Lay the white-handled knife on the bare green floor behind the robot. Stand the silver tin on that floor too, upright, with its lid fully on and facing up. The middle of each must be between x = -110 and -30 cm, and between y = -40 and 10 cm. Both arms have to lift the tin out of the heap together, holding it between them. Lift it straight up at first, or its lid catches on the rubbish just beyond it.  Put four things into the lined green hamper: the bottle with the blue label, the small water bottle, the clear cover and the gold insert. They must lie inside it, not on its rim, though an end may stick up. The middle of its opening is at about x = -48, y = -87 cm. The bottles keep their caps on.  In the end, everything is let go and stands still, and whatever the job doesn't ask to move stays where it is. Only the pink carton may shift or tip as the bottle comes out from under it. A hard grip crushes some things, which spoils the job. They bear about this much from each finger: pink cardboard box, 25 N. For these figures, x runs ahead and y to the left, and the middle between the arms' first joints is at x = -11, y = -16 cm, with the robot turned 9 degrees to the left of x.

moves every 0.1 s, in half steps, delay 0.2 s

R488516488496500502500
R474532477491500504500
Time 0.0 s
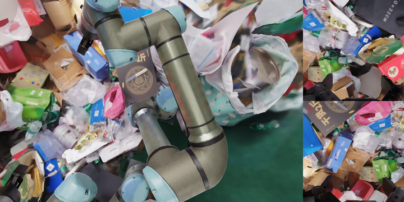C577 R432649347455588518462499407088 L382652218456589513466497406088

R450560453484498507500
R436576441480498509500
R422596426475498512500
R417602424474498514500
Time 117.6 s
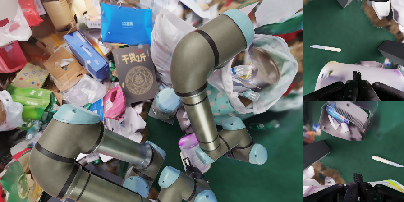C577 R568742244464593507548525416001 L542727223503596527457477587000

R512516492506494504500 L522524495511496504500
R514516492509494505500 L523522494510494502500
R512516492509494505500 L523522494512494501500
R511516491506496504500 L522522495510496502500
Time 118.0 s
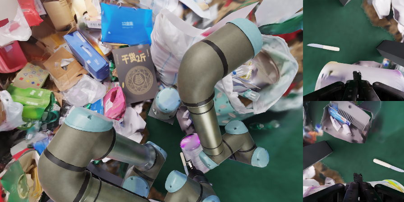C577 R571745244462592511550530419001 L545732221500595532456471585000

R511516491506496504500 L522522495510496502500
R513516490507496506500 L522520495510496502500
R513516490507494506500 L523522494512496501500
R511516491507496506500 L523522494512496503500
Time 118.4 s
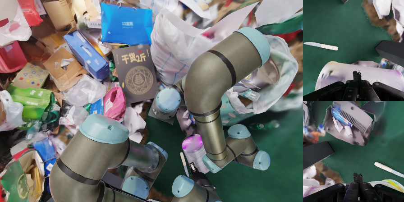C577 R573749244460590515551536422001 L549736219497593537454466582000

R511516491507494506500 L523522494511496504500
R513516490509496505500 L524522495511496504500
R511516491507494506500 L523520496510498502500
R510516489507496506500 L522520495511498504500
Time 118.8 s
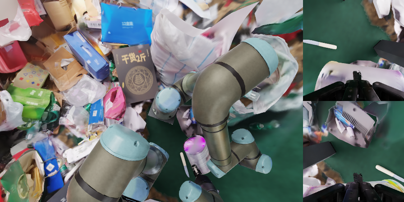C577 R576752243457588519552542426001 L552740218493590543453460578000

R510516489507496506500 L523520494511498504500
R510516489508496507500 L523522494511496504500
R511516491508496507500 L523522494512496503500
R512516488508494507500 L523522494512496503500
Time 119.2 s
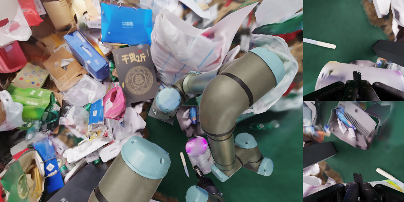C577 R578756243454586523553548430001 L556744216489587547453454575000

R512516488507494506500 L523522494511496506500
R510516489507494506500 L523522496511498504500
R510516489507496506500 L521520497511498504500
R510516489508496507500 L521522497511498504500
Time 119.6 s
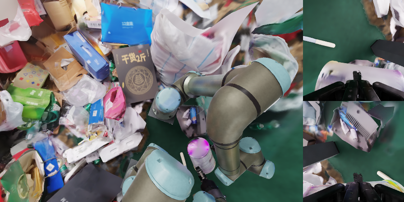C577 R580759242450582527553554434001 L559749214485584552452448571000

R514516487508496507500 L523520494511496506500
R512516488508496507500 L522522495511496506500
R512516488508496507500 L522522495511496506500
R512516488508496507500 L523524496511498506500
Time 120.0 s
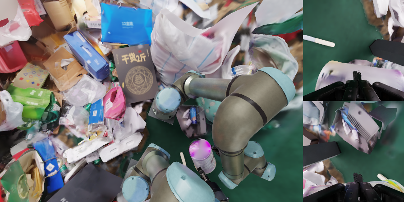C577 R583762241446579530552559438001 L563753212481580557453442566000

R512516488507496506500 L523520496511498506500
R511516486507496506500 L521520497511498506500
R511516486508496507500 L521520497511498506500
R514516487508496507500 L523522496511498506500
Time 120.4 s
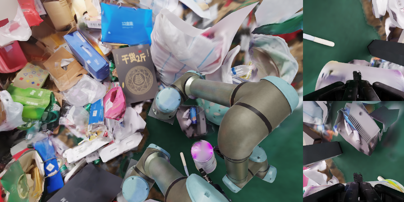C577 R585765240443575534551565443001 L566757210476576561454436562000

R512516488508496507500 L523522496511498506500
R511516486508494507500 L523522496511498506500
R511518486508494507500 L523522496511498506500
R511516486508496507500 L521522497510498507500
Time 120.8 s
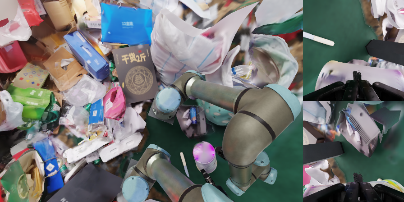C577 R587769239439570537549570448001 L569761208472571565455431557000

R511516486506496508500 L521522497510498507500
R511516486506496508500 L521522497510498507500
R511518486506494508500 L521522497510498508500
R511518486508496507500 L521522497510498508500
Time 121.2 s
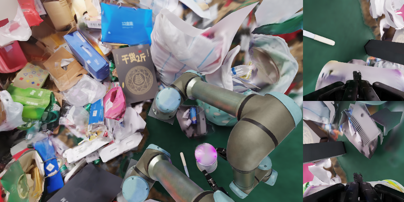C577 R590772238435565540547575453001 L573765207468566568458426552000

R513518485509496509500 L521522497510498508500
R513516485508496507500 L521524497511498506500
R512516488506496508500 L520522500510498507500
R511516486506496508500 L520522500510498507500
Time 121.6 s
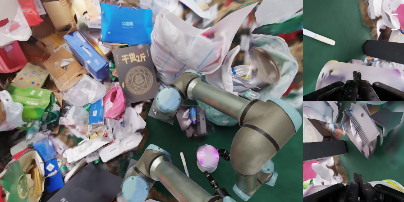C577 R592775237431559542544580458001 L576769205464561571461421547000

R511518486506496508500 L522522499510498508500
R510518484508496507500 L521524497510498508500
R511518486508494507500 L520524500510498508500
R513518485509494509500 L520524500510498507500
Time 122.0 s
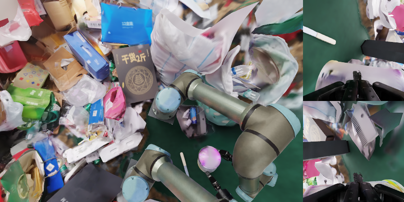C577 R595778236428554544540584463001 L580774203460555573464417542000

R513520485506494508500 L520524500510498508500
R510518484506496508500 L520522500510498507500
R510518484506496508500 L520522500508498507500
R510518484506496508500 L520522500508498507500
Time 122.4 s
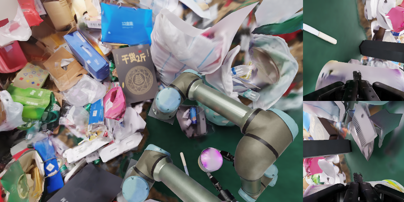C577 R597782235424548545537588469001 L583778202456549575467413537000

R510520484506496508500 L520524500509498509500
R510520484506496508500 L518526501510498508500
R510522484506496508500 L517526499510498508500
R510522484506496508500 L517526499509498509500
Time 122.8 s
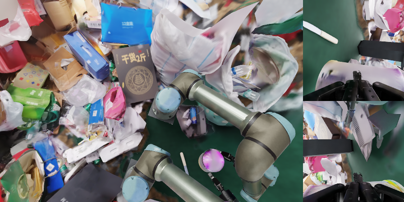C577 R599785234421542546533591474001 L586782200452543577471410532000

R510520484505496506500 L518522501508498507500
R511520486505496506500 L516524501508498507500
R509520487505496506500 L516526501508498507500
R509524485506496508500 L514528502508498507500
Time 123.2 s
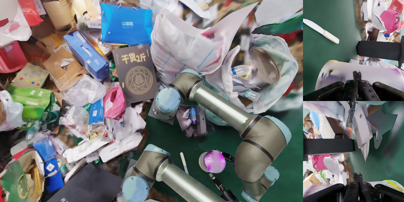C577 R602789233419536547529593478001 L589787199449537578475407528000

R509524485506496508500 L516528501508498507500
R510524484503494507500 L514526502508498507500
R509522485503494507500 L514526502506498508500
R509520485503496507500 L512524503506498508500
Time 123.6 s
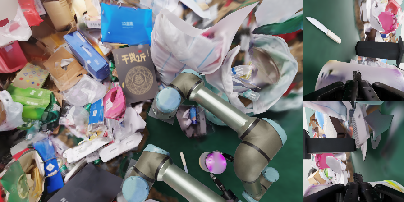C577 R604793232417530547525595483001 L592792197447531579478405523000

R505514487504498505500 L511516504505500506500
R503514488 L509514505
R502514490501498502500 L506514508
R502518490 L508518507503500503500
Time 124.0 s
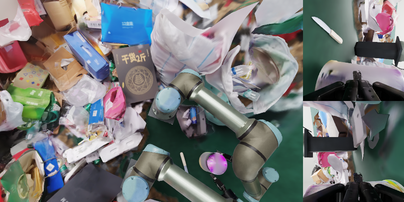C577 R606797231415525546521597486001 L594796196444527579482404520000

R502516490 L508518507
R500514491501496502500 L505516506
R500514491 L503514507503500503500
R499512489 L503512507
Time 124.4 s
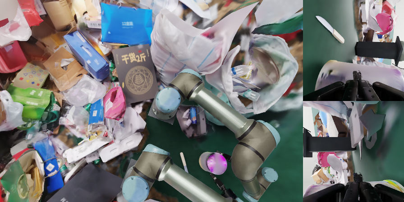C577 R606800230415524546520597487001 L595799196444525579483403519000

R499510489 L505510506
R499508489501498502500 L503508507
R499508489 L503508507
R500508491 L504508509
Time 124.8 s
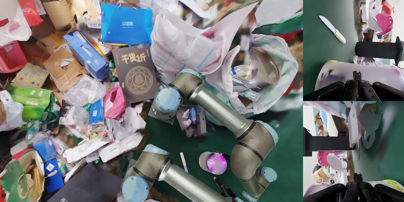C577 R607802230414523546519597488001 L595801196443524579484403518000

R500508491 L504508509503500503500
R500506491 L504508509
R499506489 L503506507
R499504489 L503504507
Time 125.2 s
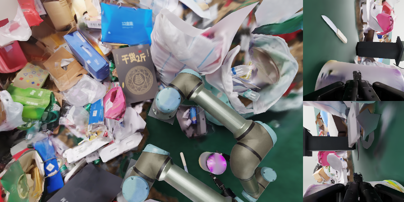C577 R607803230414522546519598488001 L595803196443523579485403517000

R499504489501498502500 L503504507
R498504492 L502504508
R498506492 L502504508
R498506492 L503504507
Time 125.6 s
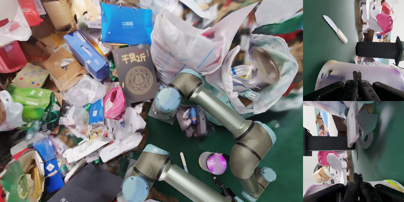C577 R607804230414521546518598489001 L596804195443522579485403517000

R500506491 L503506507
R499506489 L504506509
R500504491 L504504509502500504500
R499504489 L504504509
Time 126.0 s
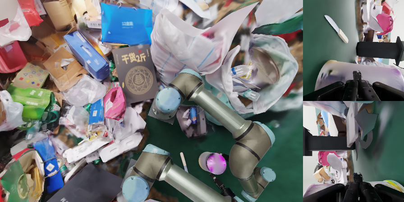C577 R607805230414521546518598489001 L596805195443522579485403517000

R498504492 L502504510
R498502490 L500502509
R498500490 L502500508
R498500490 L502500508
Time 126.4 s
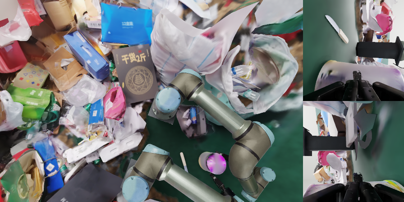C577 R607806230414521546518598489001 L596806195442521579486402516000

R498500490 L502500508
R498500490 L502500508
R498500490 L502500508
R498500492 L502500508
R498500490 L502500508
R498500490 L502500508
R498500490 L502500508
R498500490 L502500508
R498500492 L502500508
R502500499 L500500500
R504500509 L496500491
R513490514500498500514 L496490477500502500514
R520478519500500500512 L498482466500500500511
R528464509500500500532 L506466464500500500530
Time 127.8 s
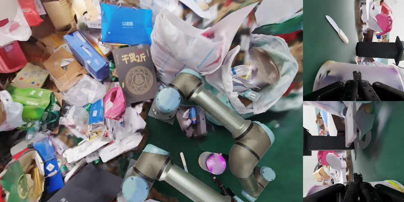C577 R608806230413521545518598489001 L596806195443521579486402516001

R529456502500500500520 L512456464500500500518
R531452497500500500540 L515450465500500500539
R531452497500500500527 L514450463500500500526
R532452498498500501540 L515452465499500498540
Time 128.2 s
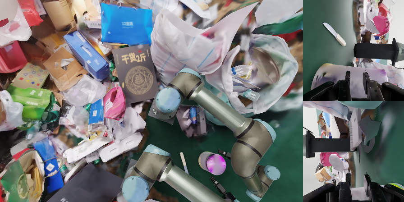C577 R612800232413520545517598490030 L596800189443521579487402516029

R534452498498500501530 L516452462499500498530
R530456497499500498535 L514456467499500498534
R527460496499500498527 L513460470500500500521
R515476500499500498515 L508474483500500500514
